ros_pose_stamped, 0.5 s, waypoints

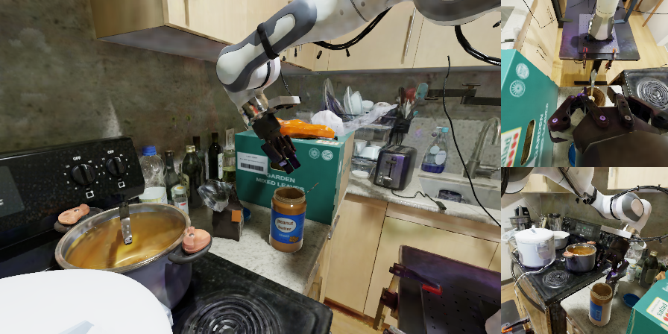R 497 -95 254, -65 1 -76, 0 100 1, 53. Camera 283 485 451, 50 -81 -31, -85 -53 2
pose: {position: {x: 0.4972, y: -0.0951, z: 0.2535}, orientation: {x: 0.000, y: -0.938, z: -0.005, w: 0.348}}
gripper: {position: 0.0526}

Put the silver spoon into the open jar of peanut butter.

finished: true
